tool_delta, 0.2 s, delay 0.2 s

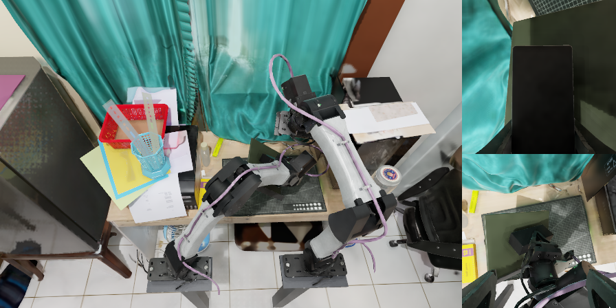R 185 650 540, 5 85 52, 99 2 -14, 67. L 171 916 580, -11 68 73, -45 62 -65, 35. Camera 1098, -1 82 57, 100 1 0

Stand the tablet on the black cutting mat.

R510460517493509517494 L464464479511465524465
